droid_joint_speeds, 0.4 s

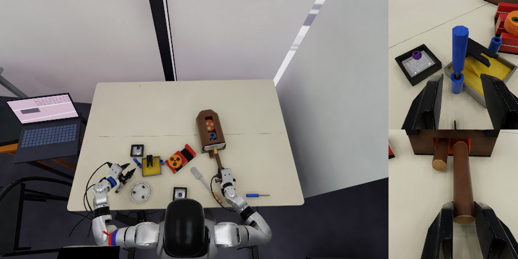R joints -5 -57 30 -22 56 11 -23, 294 -165 28, 87 20 -45, 23 -97 0, 20. L joints 1 67 12 14 -47 9 -57, 287 287 102, 71 -56 -43, -61 -79 1, 37. Camera 29 -30 1069, 43 1 -90, 0 -100 0

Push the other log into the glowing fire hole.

[-0.04, 0.05, 0.05, 0.12, -0.07, -0.03, 0.07, 0.92, 0.00, 0.00, 0.00, 0.00, 0.00, 0.00, 0.00, 0.55]
